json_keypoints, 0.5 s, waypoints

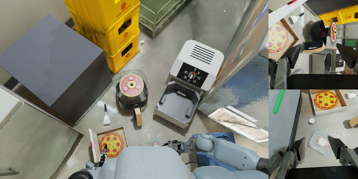R 155 -144 221, -8 62 -78, 99 13 0, 54. L 149 213 306, 87 -8 -50, 47 -22 85, 78. Camera 74 31 1449, 37 2 -93, 2 -100 -1
{"right": {"points": [164.1, -218.9, 314.1, 117.9, -148.6, 220.9, 191.2, -139.1, 221.0]}, "left": {"points": [45.1, 222.0, 365.8, 172.0, 201.7, 348.4, 125.8, 223.4, 264.3]}}

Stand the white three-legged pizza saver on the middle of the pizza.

{"right": {"points": [169.2, -177.4, 267.9, 114.1, -114.8, 173.9, 186.3, -95.9, 173.8]}, "left": {"points": [1.4, 232.9, 366.8, 129.3, 214.1, 353.2, 84.6, 237.1, 267.0]}}
